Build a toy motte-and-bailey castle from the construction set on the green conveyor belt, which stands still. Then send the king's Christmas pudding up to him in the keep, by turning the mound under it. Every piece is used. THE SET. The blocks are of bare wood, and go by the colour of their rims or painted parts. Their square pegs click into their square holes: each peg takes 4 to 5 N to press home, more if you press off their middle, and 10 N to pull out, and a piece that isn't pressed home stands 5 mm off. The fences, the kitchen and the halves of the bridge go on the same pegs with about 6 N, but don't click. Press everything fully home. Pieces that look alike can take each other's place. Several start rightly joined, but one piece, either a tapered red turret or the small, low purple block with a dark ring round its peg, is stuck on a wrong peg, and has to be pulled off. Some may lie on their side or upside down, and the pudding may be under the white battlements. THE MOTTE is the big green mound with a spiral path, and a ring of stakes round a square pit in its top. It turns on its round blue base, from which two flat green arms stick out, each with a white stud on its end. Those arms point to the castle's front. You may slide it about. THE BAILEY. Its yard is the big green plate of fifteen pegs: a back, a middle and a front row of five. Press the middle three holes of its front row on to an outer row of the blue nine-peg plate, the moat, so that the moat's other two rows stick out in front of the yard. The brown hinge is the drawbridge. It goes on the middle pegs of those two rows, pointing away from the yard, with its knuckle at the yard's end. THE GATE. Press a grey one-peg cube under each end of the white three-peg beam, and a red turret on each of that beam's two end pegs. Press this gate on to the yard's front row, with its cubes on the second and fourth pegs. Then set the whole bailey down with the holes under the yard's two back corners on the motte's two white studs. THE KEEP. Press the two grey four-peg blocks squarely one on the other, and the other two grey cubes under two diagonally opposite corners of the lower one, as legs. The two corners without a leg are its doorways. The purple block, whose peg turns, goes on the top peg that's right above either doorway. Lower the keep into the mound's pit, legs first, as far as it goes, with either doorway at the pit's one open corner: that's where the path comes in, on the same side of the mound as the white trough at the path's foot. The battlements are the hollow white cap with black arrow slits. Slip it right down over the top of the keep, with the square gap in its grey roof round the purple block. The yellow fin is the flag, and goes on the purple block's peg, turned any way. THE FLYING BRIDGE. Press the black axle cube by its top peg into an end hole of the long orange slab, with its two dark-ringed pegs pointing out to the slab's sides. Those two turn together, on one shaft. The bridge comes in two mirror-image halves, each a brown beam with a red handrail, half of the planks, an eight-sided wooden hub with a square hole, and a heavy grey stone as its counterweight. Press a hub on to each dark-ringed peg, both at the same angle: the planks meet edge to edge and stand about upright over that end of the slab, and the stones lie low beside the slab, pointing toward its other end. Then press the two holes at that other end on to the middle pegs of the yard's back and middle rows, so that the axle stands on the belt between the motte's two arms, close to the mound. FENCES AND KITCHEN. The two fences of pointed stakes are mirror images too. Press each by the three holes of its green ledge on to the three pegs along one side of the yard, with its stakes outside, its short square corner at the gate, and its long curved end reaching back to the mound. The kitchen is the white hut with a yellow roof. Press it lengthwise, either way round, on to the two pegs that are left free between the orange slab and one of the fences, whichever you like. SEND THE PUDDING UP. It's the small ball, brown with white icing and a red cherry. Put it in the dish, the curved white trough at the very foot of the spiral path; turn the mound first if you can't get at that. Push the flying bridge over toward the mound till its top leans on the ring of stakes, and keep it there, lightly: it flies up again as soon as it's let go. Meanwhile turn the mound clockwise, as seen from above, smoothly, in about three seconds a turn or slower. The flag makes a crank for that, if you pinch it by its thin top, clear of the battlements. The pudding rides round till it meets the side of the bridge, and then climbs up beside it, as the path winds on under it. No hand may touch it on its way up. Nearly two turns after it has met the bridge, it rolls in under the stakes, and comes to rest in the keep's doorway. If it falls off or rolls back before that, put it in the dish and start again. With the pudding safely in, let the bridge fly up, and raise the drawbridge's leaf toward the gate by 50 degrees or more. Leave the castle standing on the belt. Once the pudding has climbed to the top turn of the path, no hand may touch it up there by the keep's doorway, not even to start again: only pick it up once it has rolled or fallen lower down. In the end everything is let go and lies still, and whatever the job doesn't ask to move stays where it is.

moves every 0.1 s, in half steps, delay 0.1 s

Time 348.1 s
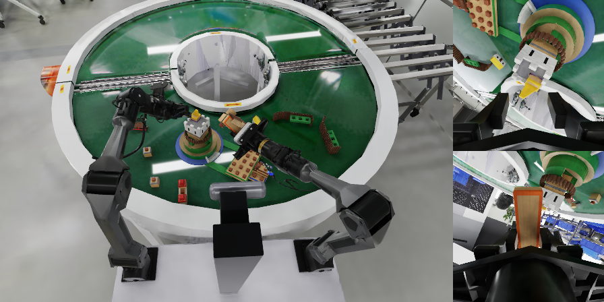C555 R507669394439529574440544434031 L455673408549577542413541526051

R496480498508496498490 L487500511
R498480500510496497490 L487500511
R494460498516494499490 L479502521506496504500
R490440493522492501490 L472504528508494506500
R490444493520492501490 L479502523506496506500
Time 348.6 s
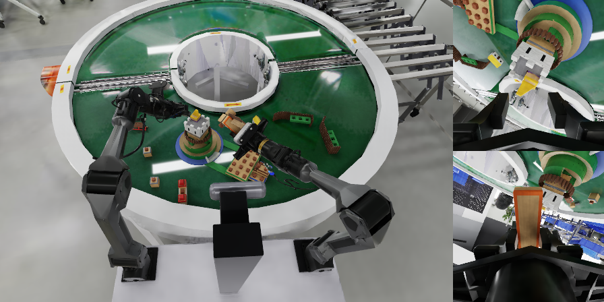C555 R506668393439528574440544433031 L454673409547576544412540525051

R492450494518492501490 L487500513506498504500
R498476494512496499490 L504496496500502500500
R502498496504498496490 L517494483496504496500
R502496496506498496490 L517494483496504496500
R500494496506498496490 L515494485496504496500
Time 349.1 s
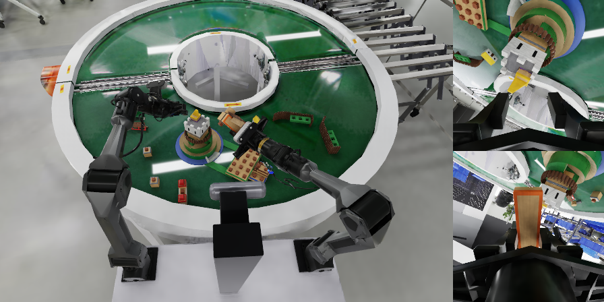C555 R506667394439527574440545434031 L452674411545577546411538524051

R500490496506496496490 L513494487
R498488496506496496490 L513494487
R498488496506496496490 L511494489
R498488496508496494490 L511494489
R498488496508496494490 L511494489
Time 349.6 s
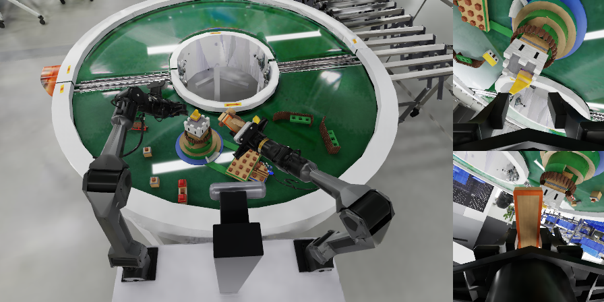C555 R506668394439528574439544434031 L452674411546577545411539524051

R498488496508496494490 L511494489
R498488496508496494490 L511494489
R498488496508496494490 L511494489
R498486496508496494490 L506496492
R498488496508496494490 L504500496
R498486496508496496490
R498486496508496496490
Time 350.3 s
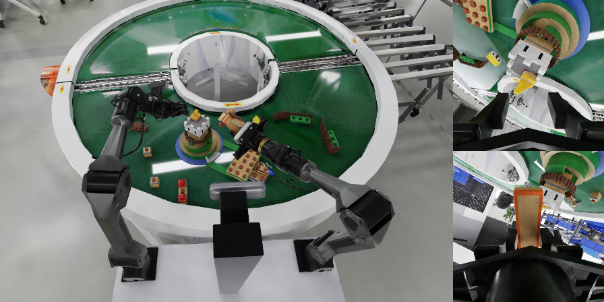C555 R507668394439528574440544434031 L453673410547576544412540525051

R498486496508496496490
R492484496502498502490 L475512513498492500500
R488480495494502506490 L450520527496482502500
R484478495489506509490 L429528542494474502500
R480480495485506511490 L415536549494468502500
R478486495483506511490 L409534553496468504500
R478490493483504511490 L409530553498468504500
R476492491483504511490 L409528549500468506500
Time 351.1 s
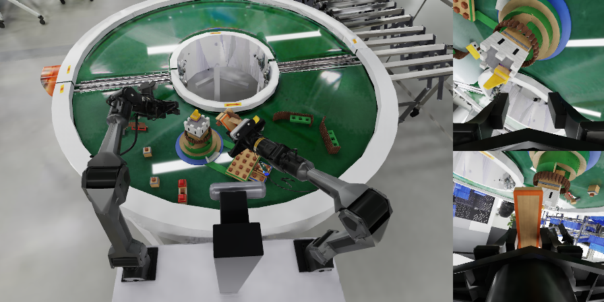C555 R503669393441535573432528432031 L440679415539579547409541506051

R475490489483504511490 L407528547500468506500
R475490489483504509490 L405528545500470506500
R473490484483502509490 L404526541500470506500
R473490482481502509490 L402526538500470506500
R473490480481500509490 L400524536500470506500
